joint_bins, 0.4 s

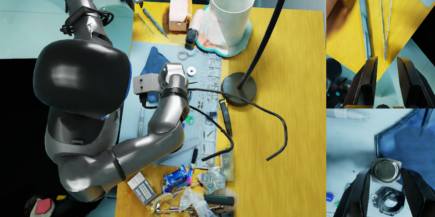R joints -111 13 106 32 22 -15 60, 144 129 40, -17 -3 -99, -13 99 0, 35. L joints 44 77 24 49 -30 -42 -73, 45 417 50, 20 -29 -94, -82 -57 0, 22. Camera 165 -155 915, -2 27 -96, 100 6 0

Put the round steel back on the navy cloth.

129 133 122 126 124 133 131 66 128 128 128 128 128 128 128 72
